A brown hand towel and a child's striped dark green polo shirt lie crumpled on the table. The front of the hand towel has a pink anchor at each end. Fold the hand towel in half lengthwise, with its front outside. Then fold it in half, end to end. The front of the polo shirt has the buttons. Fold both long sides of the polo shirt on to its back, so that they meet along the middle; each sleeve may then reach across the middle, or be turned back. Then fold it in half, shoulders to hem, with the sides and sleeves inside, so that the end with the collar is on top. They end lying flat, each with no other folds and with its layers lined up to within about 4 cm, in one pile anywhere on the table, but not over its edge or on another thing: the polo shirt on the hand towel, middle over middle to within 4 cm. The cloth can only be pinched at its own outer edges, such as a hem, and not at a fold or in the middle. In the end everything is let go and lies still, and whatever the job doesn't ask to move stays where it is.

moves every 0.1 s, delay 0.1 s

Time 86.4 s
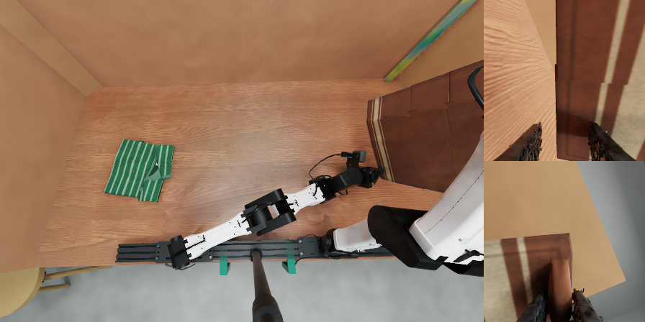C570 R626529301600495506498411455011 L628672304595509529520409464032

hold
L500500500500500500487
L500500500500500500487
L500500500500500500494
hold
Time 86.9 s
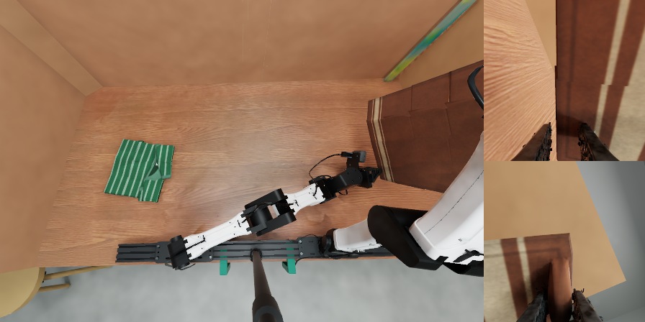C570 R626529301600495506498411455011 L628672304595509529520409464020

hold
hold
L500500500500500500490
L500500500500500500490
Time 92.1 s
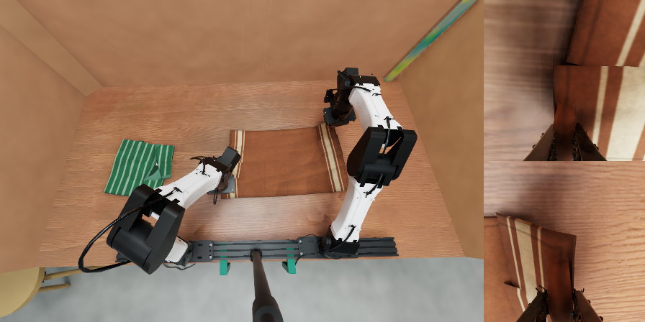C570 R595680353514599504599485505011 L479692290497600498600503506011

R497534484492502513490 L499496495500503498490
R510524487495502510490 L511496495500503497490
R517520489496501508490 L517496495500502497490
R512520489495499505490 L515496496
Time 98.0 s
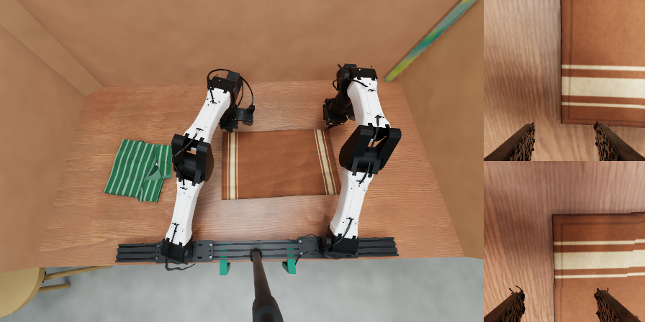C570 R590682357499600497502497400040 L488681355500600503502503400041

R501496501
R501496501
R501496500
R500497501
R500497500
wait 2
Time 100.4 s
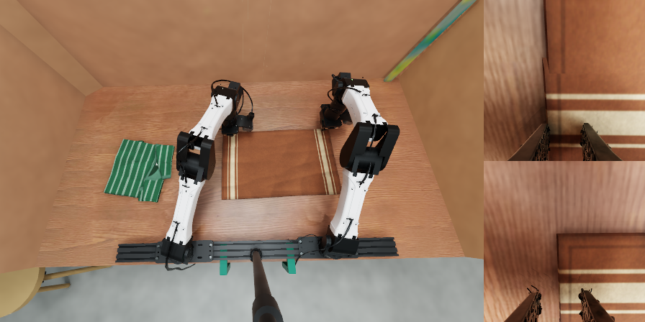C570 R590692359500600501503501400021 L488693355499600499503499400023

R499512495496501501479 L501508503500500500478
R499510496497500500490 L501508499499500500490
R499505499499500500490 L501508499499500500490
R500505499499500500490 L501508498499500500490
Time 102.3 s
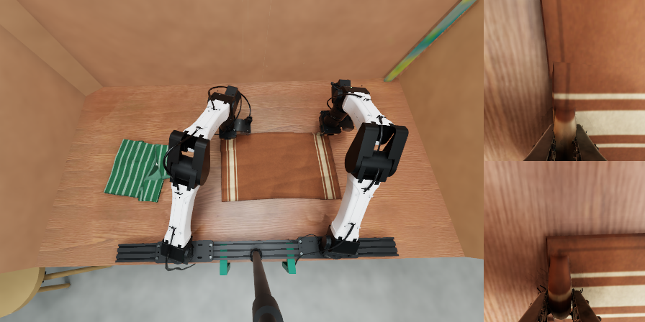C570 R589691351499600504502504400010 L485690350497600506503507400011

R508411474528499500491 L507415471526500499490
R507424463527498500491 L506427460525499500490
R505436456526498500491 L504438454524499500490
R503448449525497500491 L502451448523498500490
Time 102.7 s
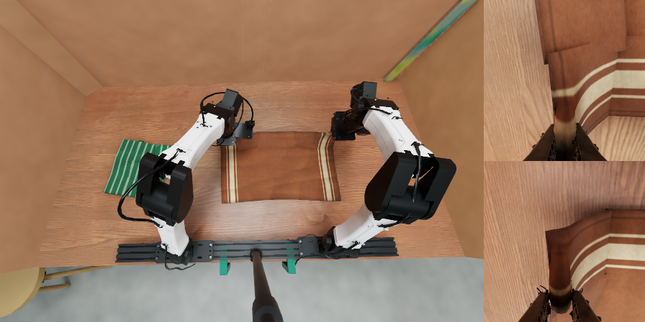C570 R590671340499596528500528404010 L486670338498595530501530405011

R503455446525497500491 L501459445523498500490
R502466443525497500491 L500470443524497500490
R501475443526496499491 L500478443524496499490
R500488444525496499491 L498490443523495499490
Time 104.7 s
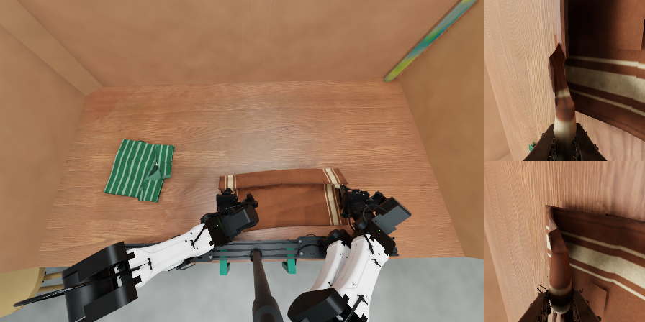C570 R592677289498565576502576435010 L487678287496565575500576435011

L502498501
hold
hold
R501481506494501500491 L501481506494501500490
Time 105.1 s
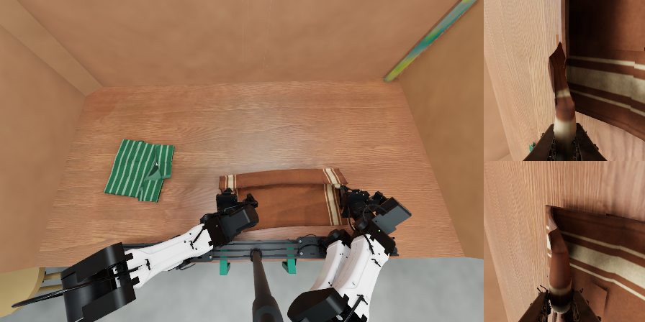C570 R592677289497565576502576435010 L487677287496565576501576435011

R502463512488501500491 L501462513488501500490
R508446525485502497491 L507448523485501497490
R514442532485504495491 L511447529483503495490
R513453537482506496491 L508459535480505497490
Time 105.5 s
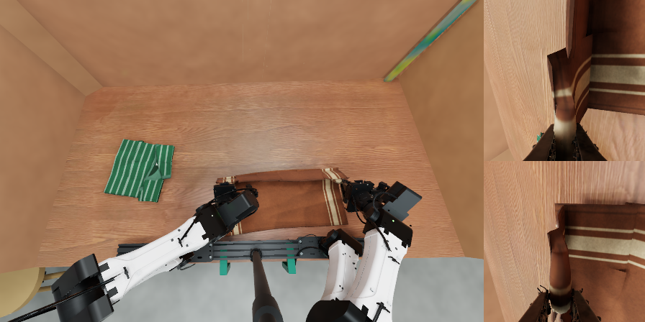C570 R590666294492574567505567426010 L486665292493573568503568427011

R512461542481508496491 L507469540478506498490
R511469550483508495491 L508480545479508498490
R511475553486508495491 L508486548480508497490
R510483557489508495491 L507494551483508497490
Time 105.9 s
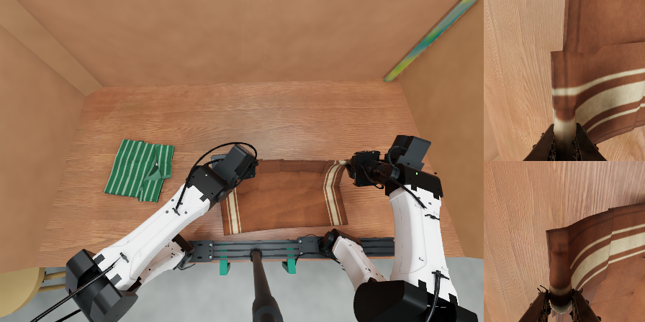C570 R590655308492587549506549413010 L486653307493585552507553415011

R508490558491507495491 L506500554486508497490
R506494559492507496491 L505504554488507498490
R505496559493506496491 L503506555489507498490
R505496540496506496491 L504505536492506498490
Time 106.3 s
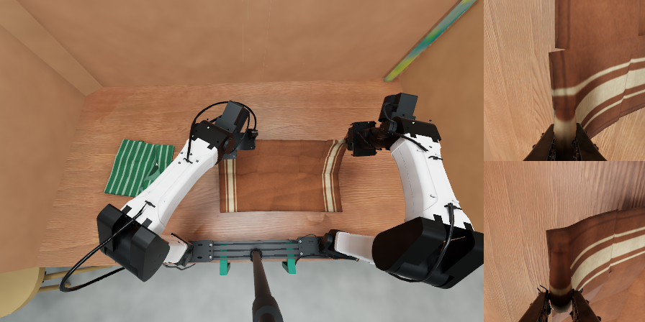C570 R591653327494592538505538408010 L486652326494591541506541409011

R504495521499505497491 L503504517495505497490
R504494507500504497491 L503502502497505498490
R504493506501504497491 L502501501497504498490
R504494505500503497491 L501502501498503498490
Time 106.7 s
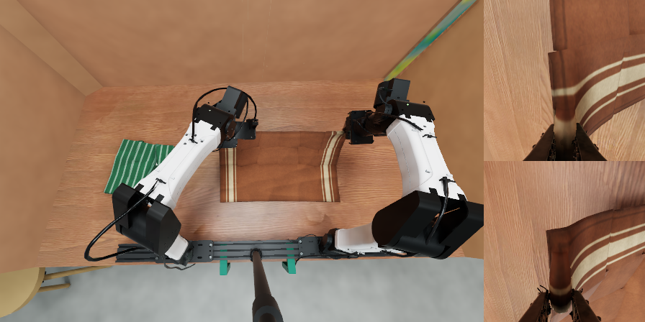C570 R591654333495593535504536407010 L487652332495593538503538407011

R503495505500503497491 L501501502498502498490
R502496505 L500502502
R501499502 L499502502
L499503500
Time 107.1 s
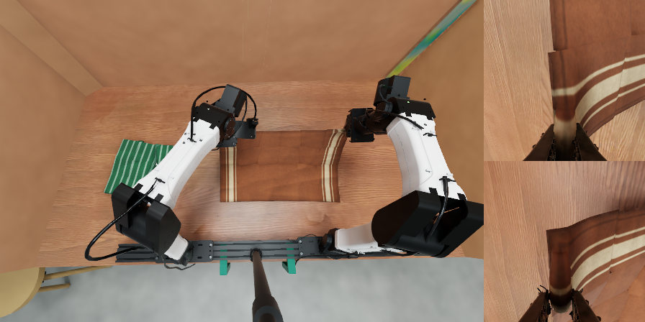C570 R592652335498593536503536407010 L487652333498593537502537407011

L500503500
L500501500
hold
hold
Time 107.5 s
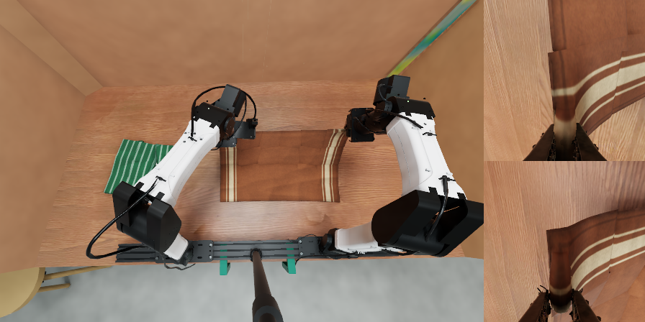C570 R592652335499593535502535407010 L487653333498593536502536407011

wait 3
R500500482504500501491 L499499482504500500490
R500499463508500501491 L499498465508500500490
R497498446511500501491 L498498448511501501490
R499493441514500501491 L501492443514500501490
R498499443516499501491 L499497444515499501490
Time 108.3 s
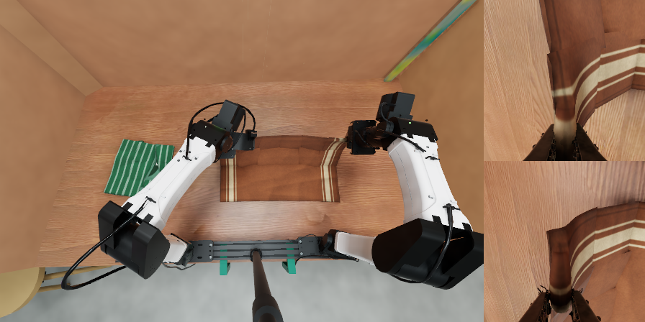C570 R592652324500590543500543410010 L487653322499591542500542409011

R497508443515498501491 L496505446516498501490
R495517444514497501491 L494514448516497501490
R494522447515496501491 L493518450517496501490
R493529452515496501491 L491525454516495501490
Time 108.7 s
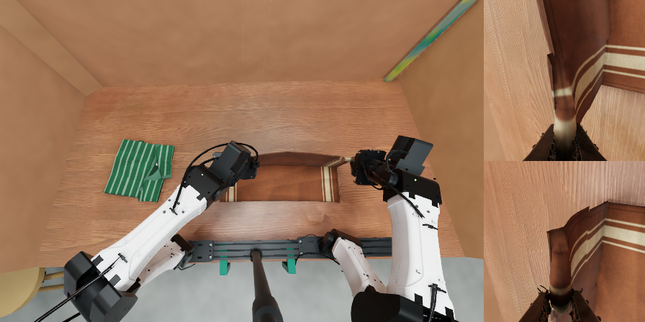C570 R593653305503582558497558418010 L489655305502582557497557418011

R491534456515495501491 L490530458516494501490
R490540462513493501491 L488536463515494500490
R489543467512492500491 L488539466514493500490
R487547475511491500491 L487543472512493500490
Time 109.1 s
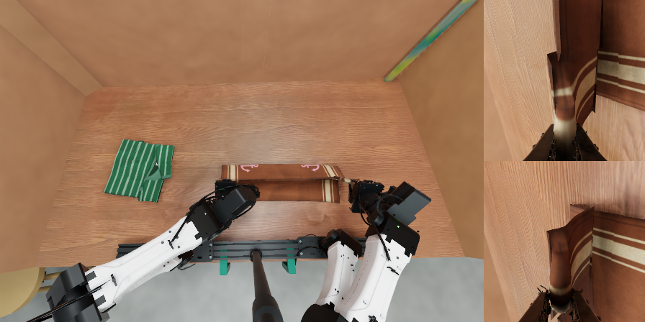C570 R595664289506572569494569428010 L489665290503574568494568427011

R485551481510490500491 L487546478512493499490
R485535491508490499491 L486533488509493499490
R488516499507490498491 L485518494506494501490
R492503504507492497491 L489503499505495499490
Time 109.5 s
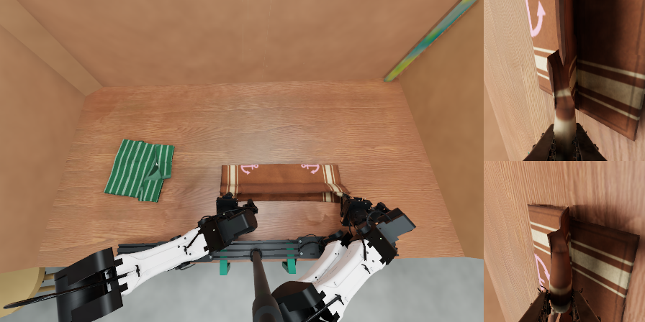C570 R593677282503569573494573432010 L488678283501568573496573432011

R493504502505494499491 L492502499504496499490
R493506501503496500491 L493503498503498500490
R494507500502497500491 L493503498503498500490
R495505500502498500491 L494503498
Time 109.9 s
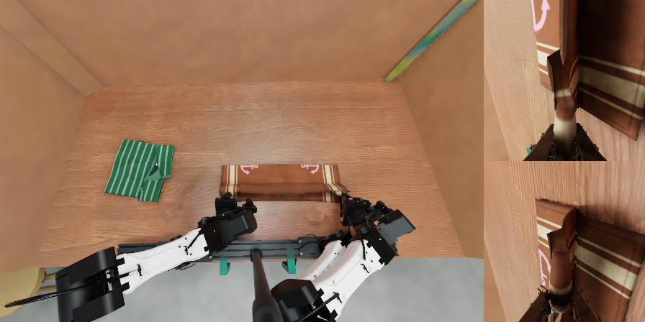C570 R592677282501566575499575434010 L487678283499566575498575434011

R497502501 L496501499
hold
hold
hold
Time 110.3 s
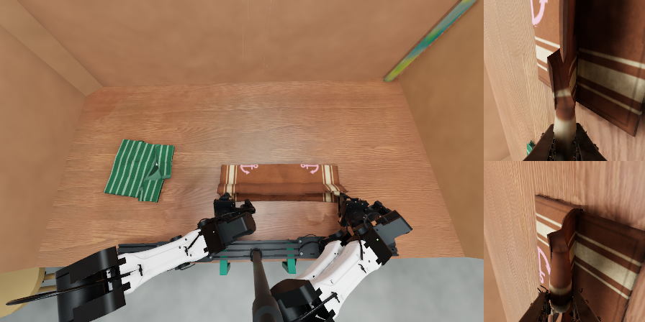C570 R591678283500565576500576435010 L485678283498565576499576435011

hold
hold
hold
hold
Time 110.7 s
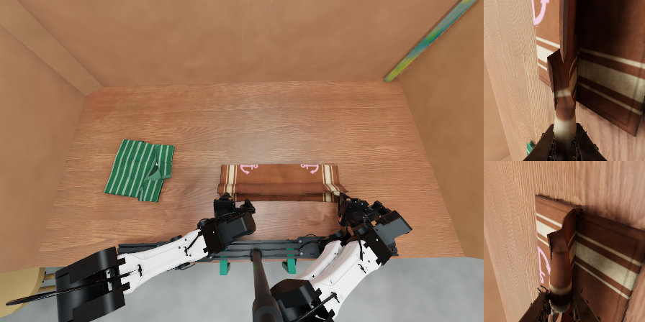C570 R591678283500565576500576435009 L485678283498565576499576435011

R501501497499500501514 L500501497498501500514
R501501494498500501505 L500500495
R500500491495500500516 L500501491495500501515
R499498490493498499510 L500502488492500501505
R501476485481497497518 L503483484480499497514
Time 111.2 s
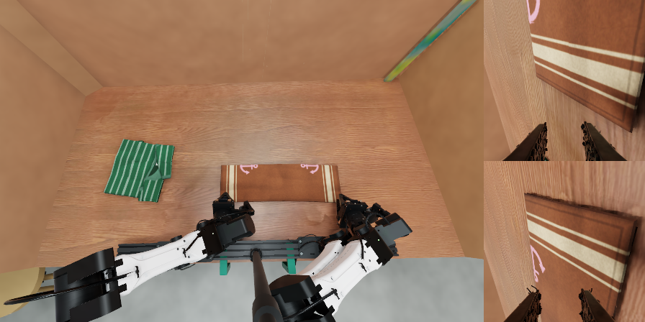C570 R590680280498567574497574433024 L484679281497567575497574433027

R503455481470497494512 L508461482470498494512
R483455492470488483508 L497458502470484479509
R460471501474483479500 L478471521473471470500
R445490504479484479500 L456490531476464472500
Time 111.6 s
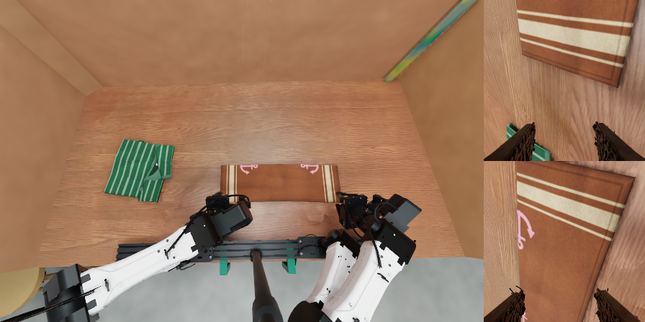C570 R579669278488584553520554418040 L478669280492583555512556418041

R448494510485491477500 L453497534479465473500
R450494520490493477500 L455497539482465474500
R445490530496490479500 L455496543485464474500
R437488533498484483500 L454496547487461477500
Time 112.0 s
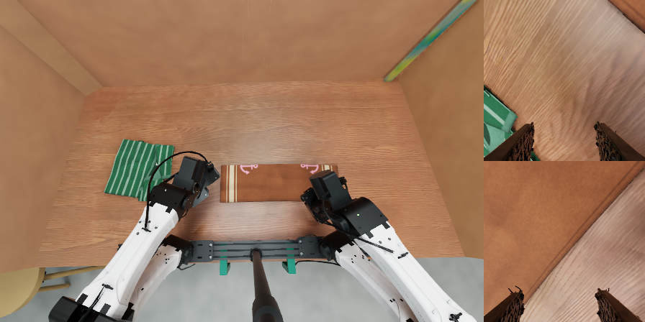C570 R554670278492596526559526423041 L456669292490594532565531431042

R429489533497478487500 L451495548489458479500
R422489532497472490500 L448494552490454482500
R419491531495468492500 L444494552490451484500
R418492527493463493500 L441497553491450488500
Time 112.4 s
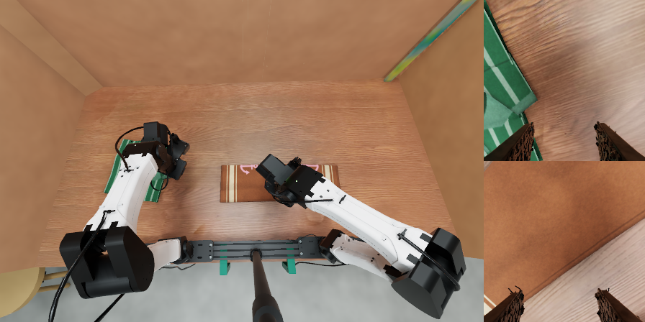C570 R530669287500599516580510440041 L437669307495599511594509467042

R417494524491461495500 L439501553492449491500
R414498522491460497500 L442517550494457494500
R413502522491460499500 L444533547496465496500
R419521519493467500500 L464527528497479497500
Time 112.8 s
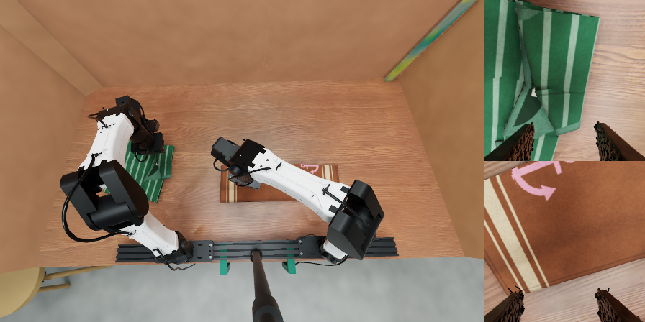C570 R502669295502600505596500474041 L417672324498600501599502515042

R426538518495475501500 L482514512498488497500
R455531509497485499500 L494500505501494498500
R480517503499491499500 L495496506502497498500
R493499501501496500500 L496498504501498498500
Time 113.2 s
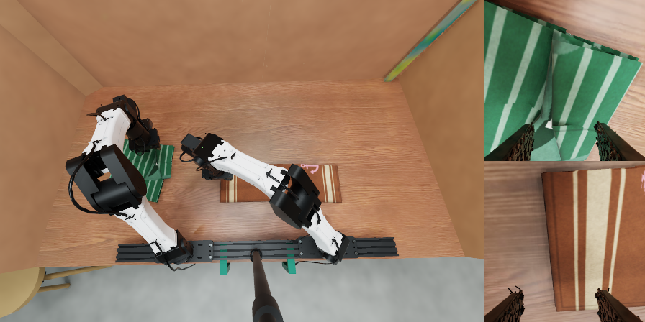C570 R481680300501600498600499497041 L411678328499600497596502527042

R494493503502497501500 L496498504
R495494503 L496500502
R495494503 L498502500
R497497502 L500503500
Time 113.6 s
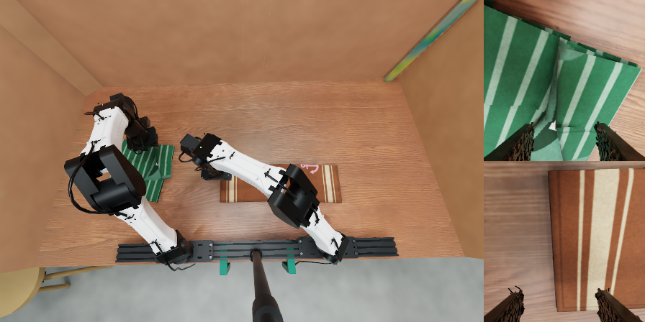C570 R480679300500600498600500499041 L410677329499600499596501528042

L501502501
R501502500
R502503501
R502503501
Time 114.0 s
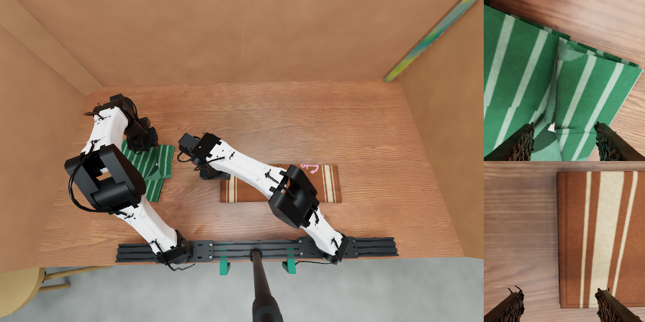C570 R479678300499600499600501500041 L410678329500600498596500529042

R501503501
R501503501
hold
hold
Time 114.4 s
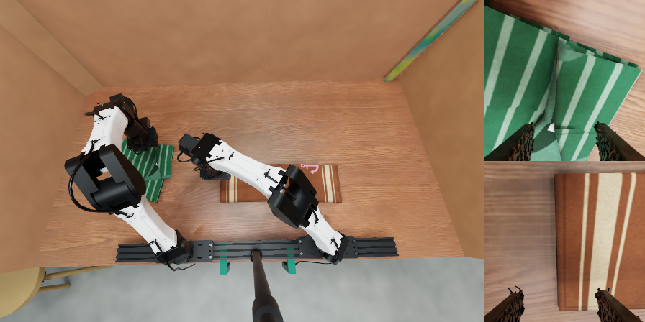C570 R480679300500600499600500500041 L410678329500600498596500529042

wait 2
R500516499 L499515497500503500500
R500532499 L498530494500505500500
R504540496 L499538489499506499500
R509541492498501496500 L502539485496506498500
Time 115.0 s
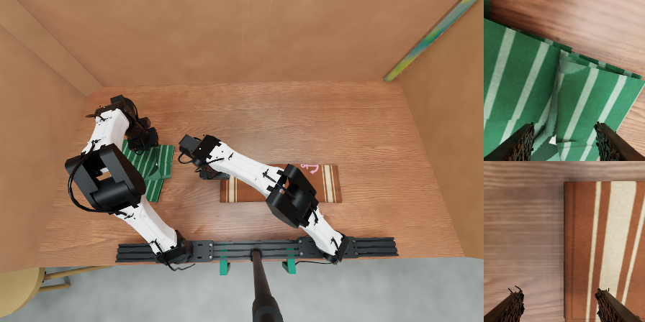C570 R478683301498600501600502500041 L409681330499600501596500528042

R508533493498501496500 L503532488496505499500
R506527494498501497500 L503526491497504499500
R506518495498501498479 L503518491498503499500
R506512495499501498479 L503513492498503499500
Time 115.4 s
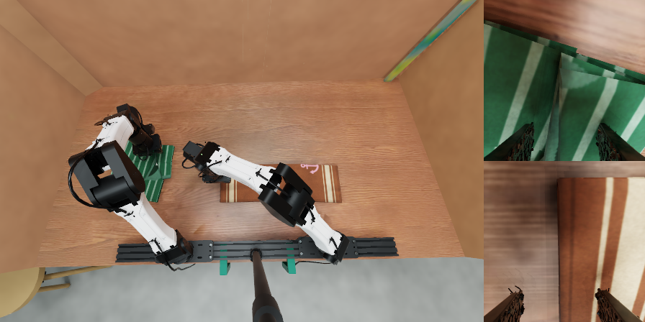C570 R479692300500600500600500501036 L409689329500600500597500525042

R506509495499501498490 L503509492498502499500
R505508496 L503509492498502499500
R505507496 L503509492498502499500
R505507496 L503509492498502499500
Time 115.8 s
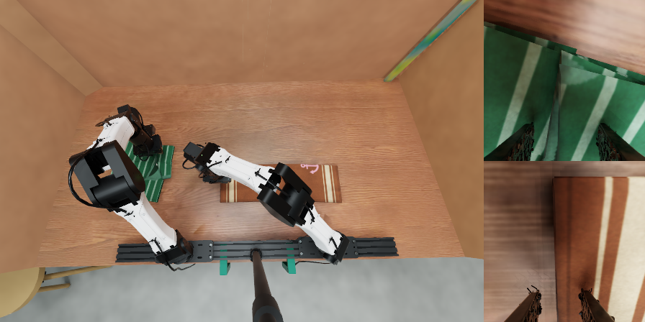C570 R479692300500600500600500501021 L409690329500600500597500525042

R505506496499501499479 L503508492497502499500
R505506496498501499479 L503507492497501499500
R503506495498501499488 L503507492
R503506494497501500488 L503507492
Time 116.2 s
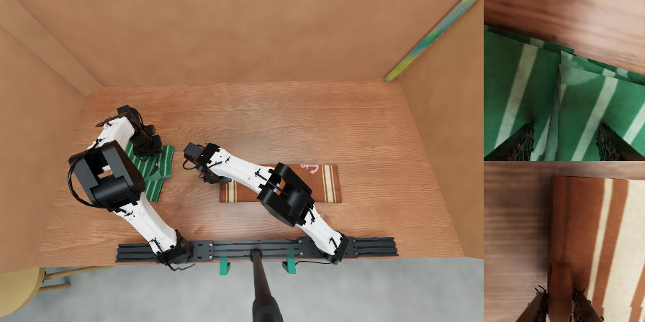C570 R479693301501600501600499501012 L409690329500600500597500524042

R503506495497501500488 L503507492
R503506494 L503507492
R503506495 L503507492
R503506495 L503507492
R503506495 L503507492
R503506494 L503507492
R503506495 L503507492
R503506494 L503507492
R503506495 L503507492
R503506495 L503507492
R503506494 L503507492
R503506494 L503501492497501500496
R503506495 L503495492
R503506495 L503495492
R503506495 L501495494
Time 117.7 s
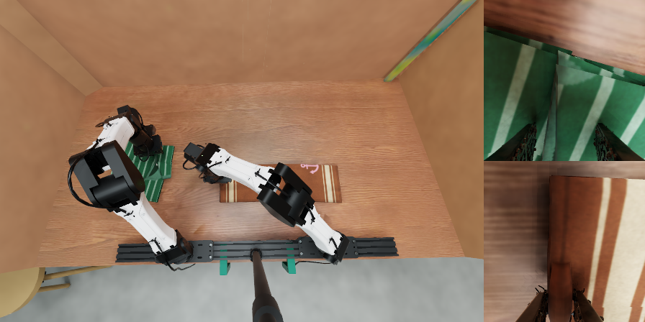C570 R480693301501600501600499501012 L409690329501600500597499524039

R503506495 L501495495
R503506495 L501495495
R503506495 L501495495
R503506495 L501495495
R503506494 L501495495
R503505495 L501495495
R503506495 L501495495
R503506495 L501495496
R503506495 L500496498
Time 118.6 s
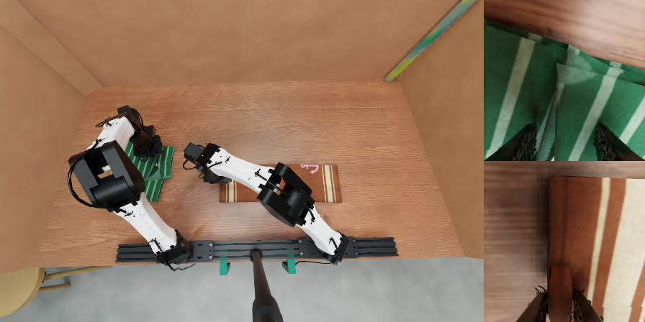C570 R480693301501600501600499501012 L410690327502600499597499524039

R503506495 L499496500
R503506495 L499496500
R503505495 L499497501
R503505495 L500497502
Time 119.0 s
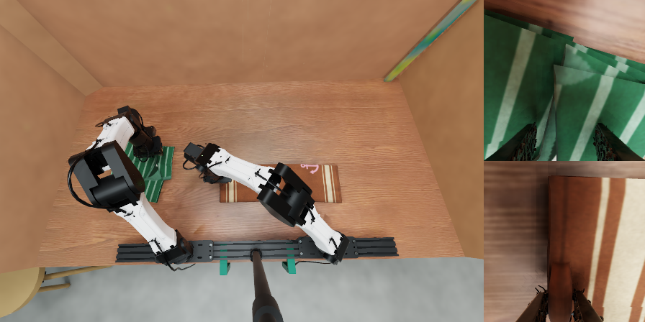C570 R480693301501600501600499501012 L410690327501600497597499523039

R503506495 L500497502
R503506495 L500497502
R503506494 L500498502
R503506495 L501498502
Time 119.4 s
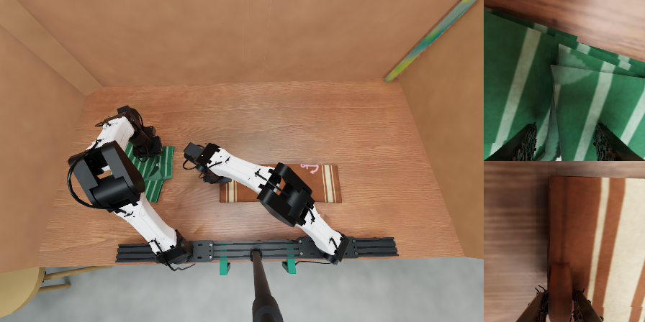C570 R480693301501600501600499501012 L409690327500600497597500523039

R503506495
R503506495
R503506495 L501500501501500499462
R503506495 L501500500501500499462
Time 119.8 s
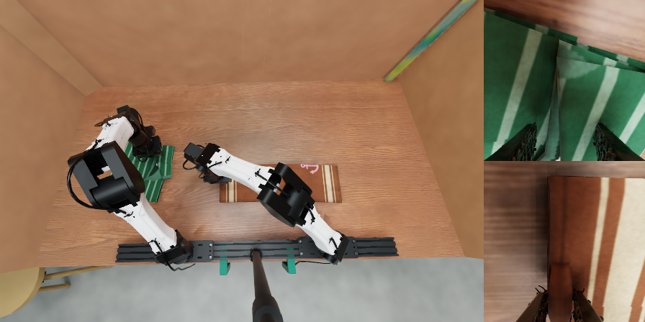C570 R480693301501600501600499501012 L409689327500600497597500523027

R503506495 L501500500500500499486
R503506495 L501500501500500499490
R503506495 L500500502501500500490
R503506495 L500500502501500500490
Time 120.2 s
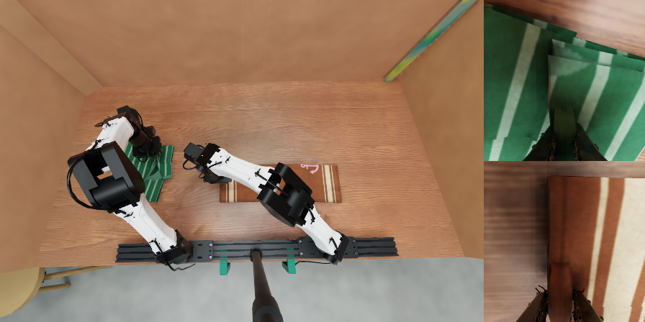C570 R480693301501600501600499501012 L409689326500600497597500523011

R503506495
R503506495
R503506495
R503506495
R503506495
R503506495
R503506495
R503506495
R513482495497500503490 L502495501
R524457495496500507490 L504490501
R531435495496500511490 L504485502
R530415502499500517490 L505482504
R532410504501500520490 L505481507
